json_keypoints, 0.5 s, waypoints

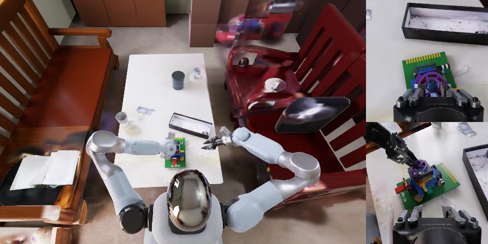R 457 -144 210, 16 63 -76, 89 -43 -17, 40. L 489 55 151, 46 -11 -88, -25 -97 -1, 30. Camera -90 32 1383, 53 -3 -85, -3 -100 2
{"right": {"points": [438.3, -219.5, 300.5, 430.7, -130.7, 214.6, 484.0, -156.4, 204.4]}, "left": {"points": [434.1, 68.4, 257.4, 482.5, 30.9, 151.3, 495.0, 79.4, 151.7]}}

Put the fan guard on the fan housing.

{"right": {"points": [438.3, -219.5, 300.5, 430.1, -130.4, 214.8, 484.7, -156.6, 204.4]}, "left": {"points": [436.0, 69.5, 246.6, 486.5, 45.6, 139.9, 491.5, 64.9, 139.8]}}
